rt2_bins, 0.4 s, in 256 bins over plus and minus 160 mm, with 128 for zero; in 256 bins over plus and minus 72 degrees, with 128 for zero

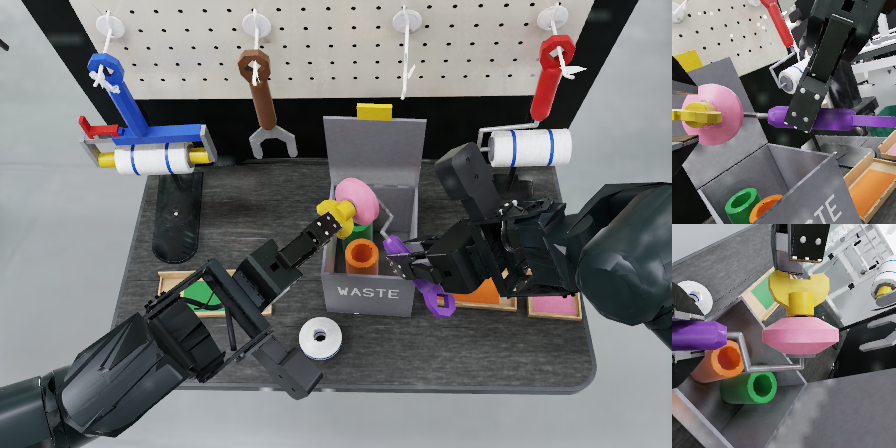R 495 -52 201, 33 65 -68, 74 -62 -24, 22. L 504 54 253, 74 -62 -24, 9 45 -89, 34. Camera 145 -1 865, 52 5 -85, 1 -100 -5

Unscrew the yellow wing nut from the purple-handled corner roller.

0 127 129 127 128 128 128 255 139 119 124 128 128 128 255
